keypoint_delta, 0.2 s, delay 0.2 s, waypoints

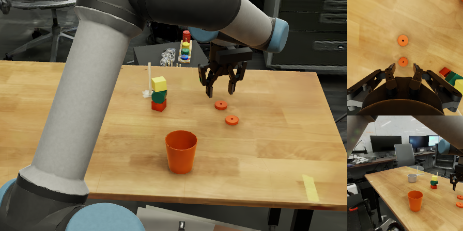R 136 701 1121, -1 100 -1, -96 -1 -29, 55. Camera 757, 0 58 82, 100 0 0

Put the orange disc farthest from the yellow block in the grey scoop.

R506500500506500502497501500
